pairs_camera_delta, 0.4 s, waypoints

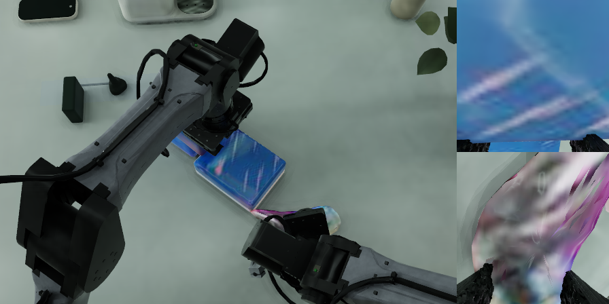R 139 128 773, 13 -22 97, -25 -95 -18, 48. L -12 -35 776, 8 28 96, 60 -78 18, 58. Camera 810, 0 -36 -93

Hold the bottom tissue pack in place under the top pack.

R: position x=-13 y=-6 z=+7 rotation rx=+3.0 ry=-1.9 rz=+1.1 grip=-12 | L: position x=+2 y=+5 z=+6 rotation rx=+0.6 ry=+0.2 rz=-0.1 grip=-1
